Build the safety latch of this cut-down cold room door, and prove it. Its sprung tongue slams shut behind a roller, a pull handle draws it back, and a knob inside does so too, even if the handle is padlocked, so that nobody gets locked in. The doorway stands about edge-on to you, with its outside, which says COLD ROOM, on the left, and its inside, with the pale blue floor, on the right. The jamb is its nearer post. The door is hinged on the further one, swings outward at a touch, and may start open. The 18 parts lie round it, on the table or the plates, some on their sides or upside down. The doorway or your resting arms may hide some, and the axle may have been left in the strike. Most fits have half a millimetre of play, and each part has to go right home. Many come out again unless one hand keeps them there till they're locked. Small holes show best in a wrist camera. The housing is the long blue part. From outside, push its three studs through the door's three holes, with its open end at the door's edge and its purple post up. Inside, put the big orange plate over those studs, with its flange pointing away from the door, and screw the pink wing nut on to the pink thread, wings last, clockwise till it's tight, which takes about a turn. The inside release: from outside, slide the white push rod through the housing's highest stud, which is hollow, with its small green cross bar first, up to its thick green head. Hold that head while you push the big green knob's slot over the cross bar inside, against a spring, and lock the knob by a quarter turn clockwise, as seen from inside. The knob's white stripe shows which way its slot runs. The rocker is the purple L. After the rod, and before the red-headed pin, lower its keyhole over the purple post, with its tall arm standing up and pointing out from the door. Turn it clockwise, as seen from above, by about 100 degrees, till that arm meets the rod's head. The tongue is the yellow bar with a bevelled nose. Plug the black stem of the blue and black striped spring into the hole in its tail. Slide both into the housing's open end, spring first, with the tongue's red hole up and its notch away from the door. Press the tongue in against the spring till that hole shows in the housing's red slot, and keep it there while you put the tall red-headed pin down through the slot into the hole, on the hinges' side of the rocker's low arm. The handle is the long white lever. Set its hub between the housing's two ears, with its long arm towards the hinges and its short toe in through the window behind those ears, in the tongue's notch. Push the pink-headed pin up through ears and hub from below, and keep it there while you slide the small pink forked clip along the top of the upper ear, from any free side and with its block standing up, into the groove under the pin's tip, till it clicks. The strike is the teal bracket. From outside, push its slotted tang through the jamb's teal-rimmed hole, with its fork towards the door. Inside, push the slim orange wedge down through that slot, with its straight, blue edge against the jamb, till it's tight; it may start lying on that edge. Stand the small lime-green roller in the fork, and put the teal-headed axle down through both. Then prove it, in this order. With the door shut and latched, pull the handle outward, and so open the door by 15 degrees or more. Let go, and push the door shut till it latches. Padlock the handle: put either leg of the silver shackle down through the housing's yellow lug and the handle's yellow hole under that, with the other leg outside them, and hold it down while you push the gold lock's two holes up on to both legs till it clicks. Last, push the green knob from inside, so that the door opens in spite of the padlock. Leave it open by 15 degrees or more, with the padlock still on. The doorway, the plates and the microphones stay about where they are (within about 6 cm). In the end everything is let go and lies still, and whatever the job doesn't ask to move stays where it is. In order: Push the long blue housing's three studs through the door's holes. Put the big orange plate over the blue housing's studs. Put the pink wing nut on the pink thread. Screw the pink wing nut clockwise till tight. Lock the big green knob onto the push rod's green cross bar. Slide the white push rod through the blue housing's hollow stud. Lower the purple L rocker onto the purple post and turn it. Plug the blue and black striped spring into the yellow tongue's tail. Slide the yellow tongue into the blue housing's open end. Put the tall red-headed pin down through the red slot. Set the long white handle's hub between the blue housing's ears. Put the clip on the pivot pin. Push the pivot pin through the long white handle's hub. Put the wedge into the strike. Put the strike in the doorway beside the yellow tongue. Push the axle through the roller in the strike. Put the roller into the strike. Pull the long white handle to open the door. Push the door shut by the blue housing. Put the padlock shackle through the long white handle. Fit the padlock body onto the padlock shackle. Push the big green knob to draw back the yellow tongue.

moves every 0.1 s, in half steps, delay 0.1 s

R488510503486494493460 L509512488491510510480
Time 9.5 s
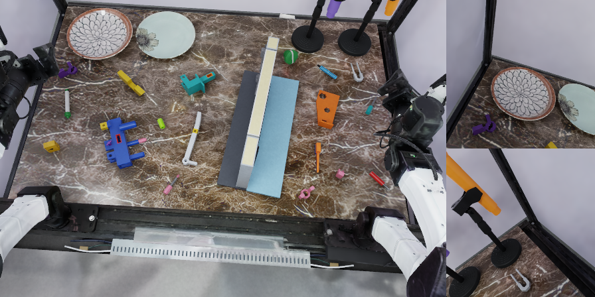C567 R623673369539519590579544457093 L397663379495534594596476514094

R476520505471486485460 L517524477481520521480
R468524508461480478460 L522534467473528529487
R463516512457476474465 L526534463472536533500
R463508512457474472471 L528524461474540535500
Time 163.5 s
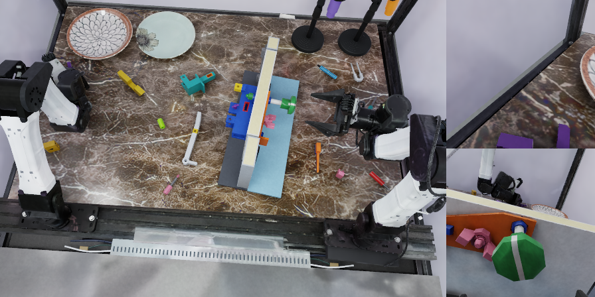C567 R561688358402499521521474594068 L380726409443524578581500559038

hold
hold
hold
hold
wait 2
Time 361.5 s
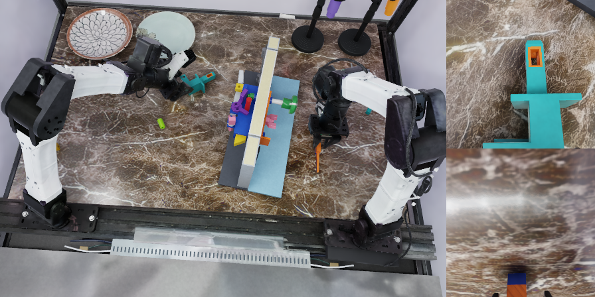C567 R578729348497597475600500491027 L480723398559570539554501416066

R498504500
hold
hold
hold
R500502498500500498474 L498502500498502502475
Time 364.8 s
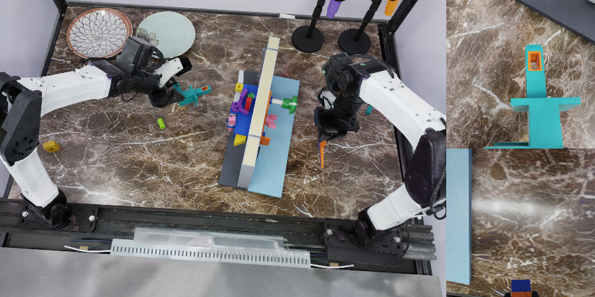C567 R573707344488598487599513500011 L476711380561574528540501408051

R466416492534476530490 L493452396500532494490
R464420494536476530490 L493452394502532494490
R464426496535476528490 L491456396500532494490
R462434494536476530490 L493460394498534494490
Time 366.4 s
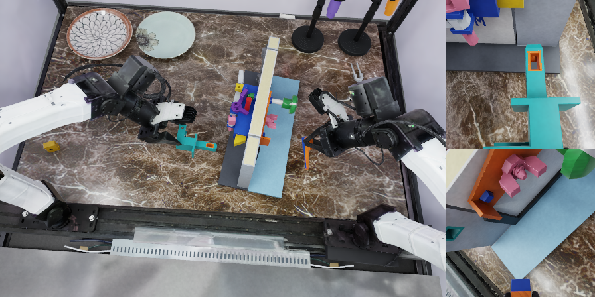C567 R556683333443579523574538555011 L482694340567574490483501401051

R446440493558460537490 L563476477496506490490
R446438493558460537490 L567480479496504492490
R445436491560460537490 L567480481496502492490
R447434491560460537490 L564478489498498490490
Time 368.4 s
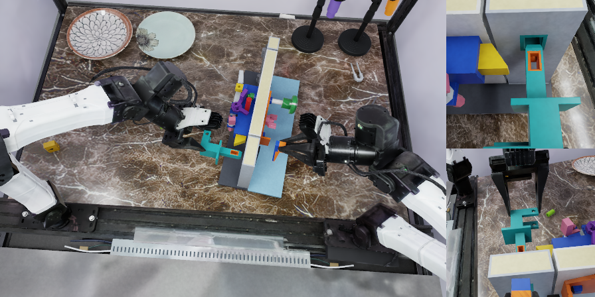C567 R537670324408533521525509596011 L497691335569571485479501402051

R496468494523492513490
R496468494521494511490 L498504498
R496470496519494511490 L498504498
R496476498514496507490 L498504498
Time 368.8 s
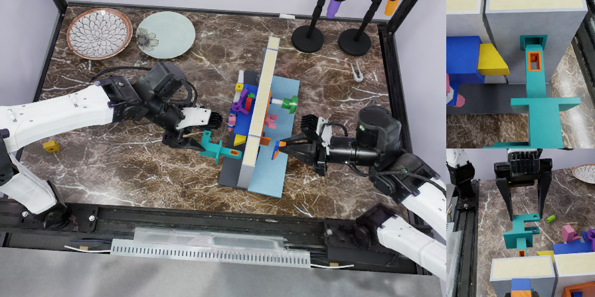C567 R537669324407529520523505597011 L497691335569571485479501402051

R498486500508498506490
R500496502
hold
hold
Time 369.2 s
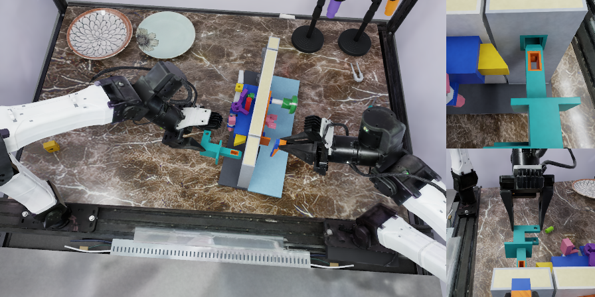C567 R536666323405525520521501598011 L497691335569571485479501402051

hold
R502504502
R502504502
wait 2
L502502500
L506502500
L510502498498500498490
L514502497
L516500497
L518502497
L520502499
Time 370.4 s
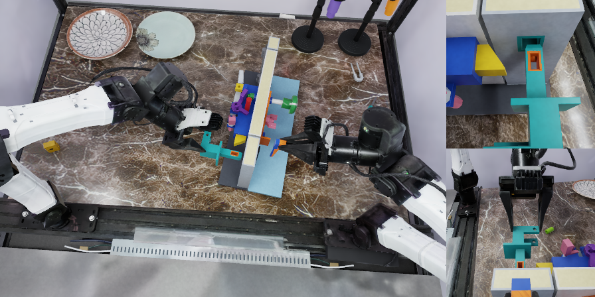C567 R536666323405525520521500598011 L497691334569571485478501402051

L520502501
L520500503
L520500505
L520498507
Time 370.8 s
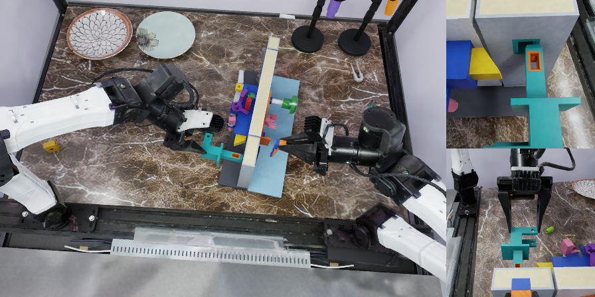C567 R536666323405525520521501598011 L498691333569571484477500403051

L518498509
L516500507
L516500507
L516500507
L516500509
L516500507
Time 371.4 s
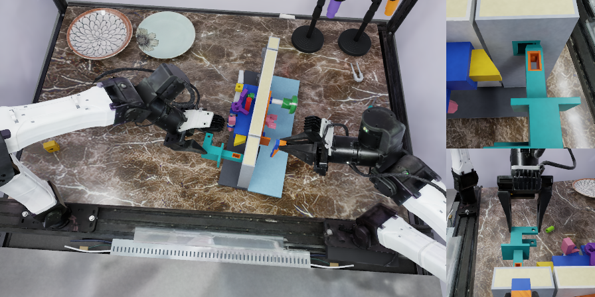C567 R537666323405525520521501598011 L498691333569571484477499403051

L516500507
L516498507
L516496507504500494490
L516494507504500494490
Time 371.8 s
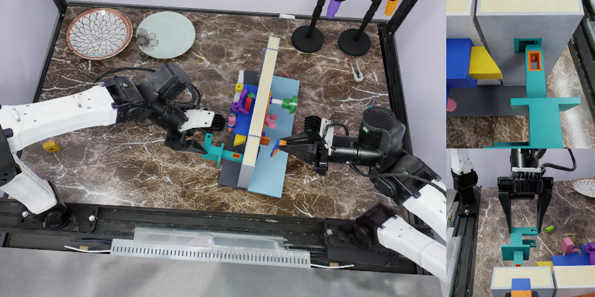C567 R537666323405525520521501598011 L498692333568572483478498402051

L516494507504500494490
L516494507504500494490
L508494510504500494490
L502496510504500494490
L501496512504500496490
L495496512504500496490
L493496514504500496490
L489496513504500496490
L483498513
L483498513
L483498511
L480502503
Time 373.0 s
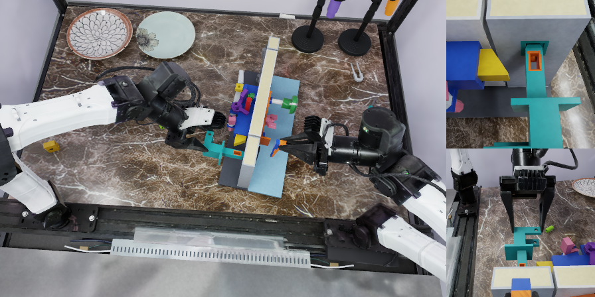C567 R537666323405525520521501598011 L499691335569571485479500402051

L480502501
L478504501
L478504501
L480502499
L486498495
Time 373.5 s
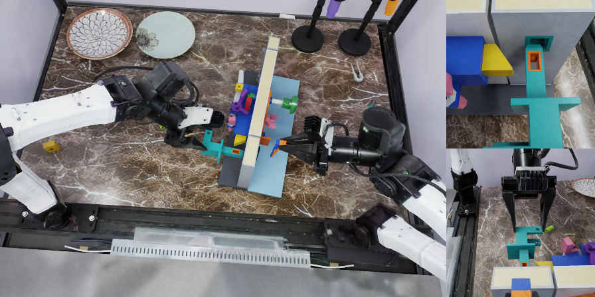C567 R537666323405525520521501598011 L498692336569571486480500402051

L494494492
L496498492
L496502492
L496506494
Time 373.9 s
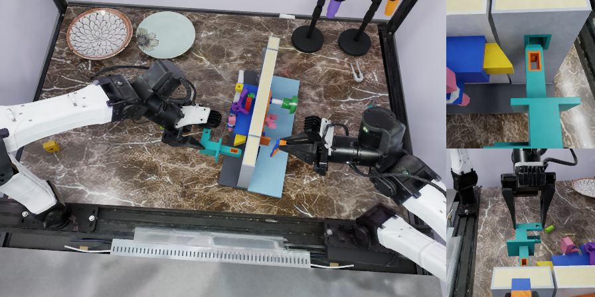C567 R537666323405525520521501598011 L497691336570570486479502402051

L496506494
L498504496
hold
hold
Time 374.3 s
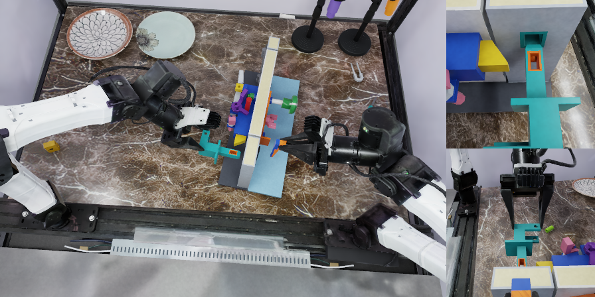C567 R537666323405525520521501598011 L496692335569570485478500402051

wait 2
L506496504500498498490
L512494505500498494490
L514492505500498492490
L516494507500498492490
L516498507500498492490
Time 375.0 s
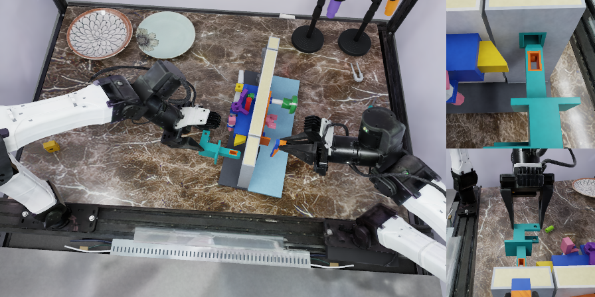C567 R537666323405525520521501598011 L497691335570570484478500402051

L512500501500500496490
L508502496
L508502496
L508504496
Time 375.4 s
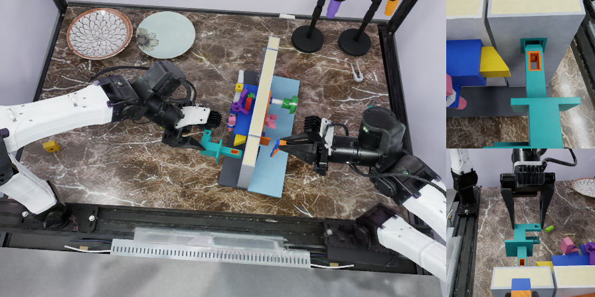C567 R537666323405525520521501598011 L497691335571569484478501403051

L508502498
L508502498
L508500498
L508500498
L508500500
L506500502
L504500500
hold
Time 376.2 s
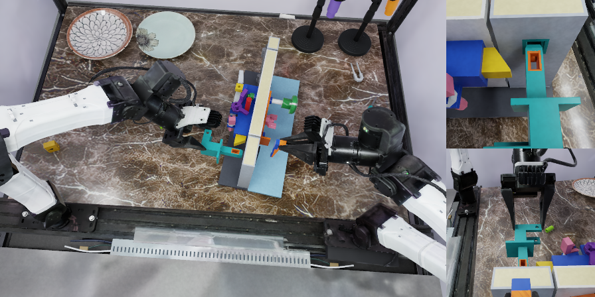C567 R537666323405525520521501598011 L498691335571568485478501402051

L502504498
hold
L500504498
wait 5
L500506500
L500510498
L500506498
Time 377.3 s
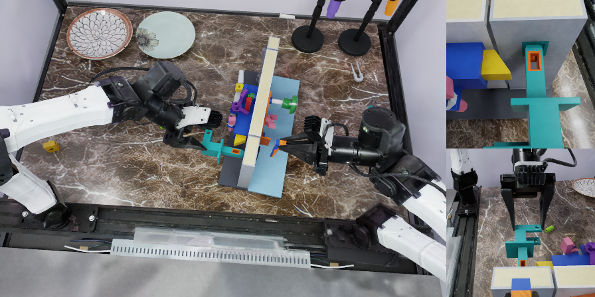C567 R537666323405525520521501598011 L498691335572568485478501402051

L502500500
L504496502
L502496502
L502496502
L502496504
L502496504
L502496504
L502496504
L502496504
L502496504
L502496504
L502496504
L502494502
L502494502
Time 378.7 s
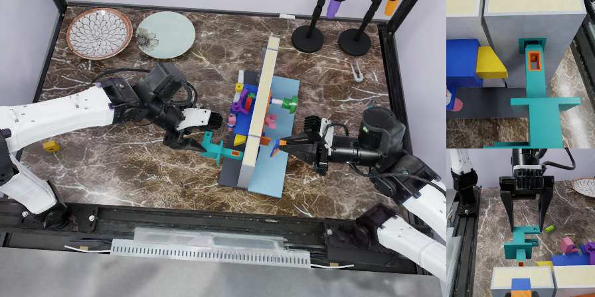C567 R537666323405525520521501598011 L498692334571568484478500402051

L500496502
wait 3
L504498504
L510498506502498498490
L510498506
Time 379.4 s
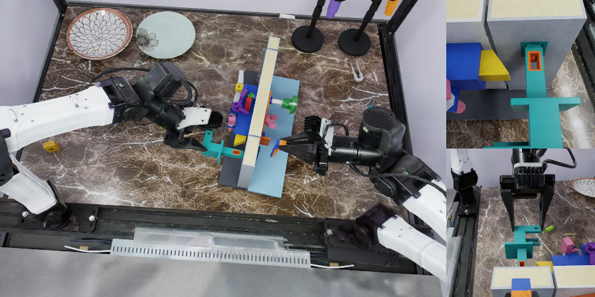C567 R537666323405525520521501598011 L498691335572568485478501402051

L510502504
L512502503
L514500501
L516500501
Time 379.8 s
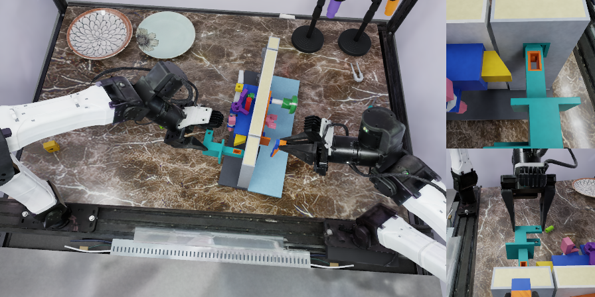C567 R537666323405525520521501598011 L499691335571568485479500402051

L516500497502502500490
L514502495
L514502495
L514502495
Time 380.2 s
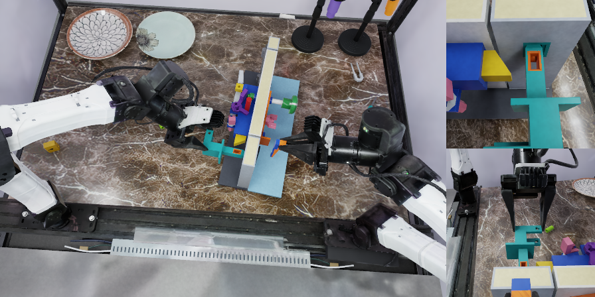C567 R537666323405525520521501598011 L499691335571569485479500402051

L514502495
L514502495
L512500497
L502496502
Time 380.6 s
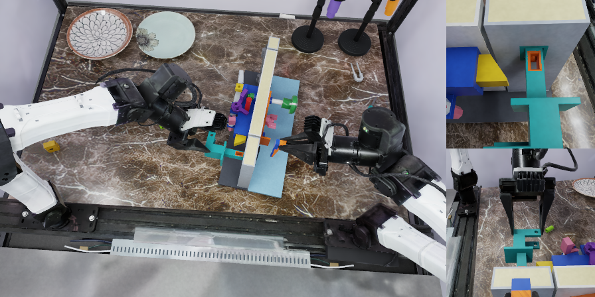C567 R537666323405525520521501598011 L500692334571569485478501402051

L498496502
L498496502
L498496502
L498496502
L498496502
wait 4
L512498497
L524498497500498500490
L534498494
L542500494
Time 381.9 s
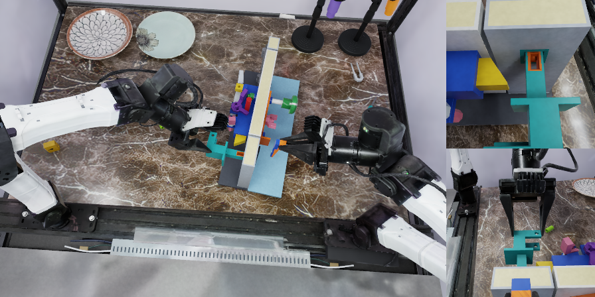C567 R537666323405525520521501598011 L501692334571569485478500402051

L542500494
L538500494
L534502496
L530502497500500498490
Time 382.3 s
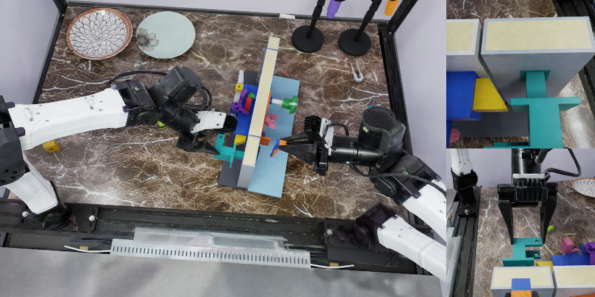C567 R537666323405525520521501598011 L506692333571569485479500402051

L530502495
L526502497
L524502497
L522502495
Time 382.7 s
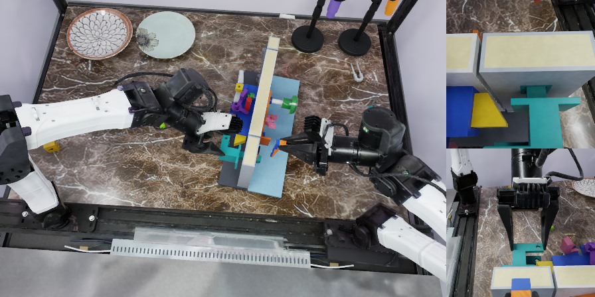C567 R537666323405525520521501598011 L509692332571569484478500402051

L518500497
L516502497
L512502497
L512502497
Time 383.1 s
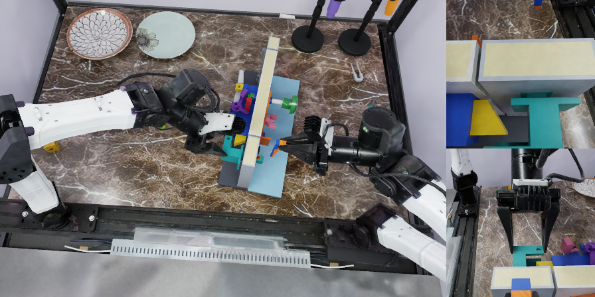C567 R537666323405525520521501598011 L510692332571569484479500402051

L510500498
L510500498
L510502500
L506502500
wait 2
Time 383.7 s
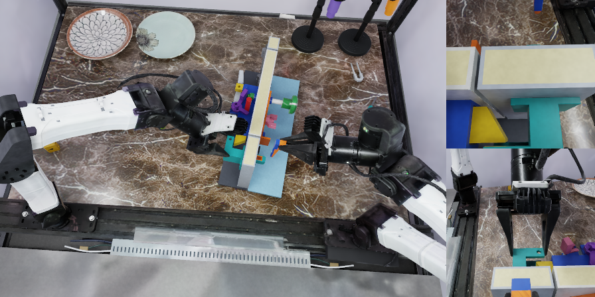C567 R537666323405525520521501598011 L512692332571568485478500402051

hold
R486502509502502502490
R477504517504506504490
R477502519504506504490
R477510513
R481512511500502502490
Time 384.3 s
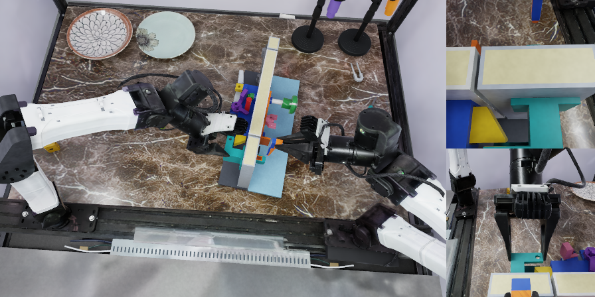C567 R534667324405524521522499598011 L512692332571568485478500402051

R480514503
R482510503
R486510501500500502490
R490512502500500500490
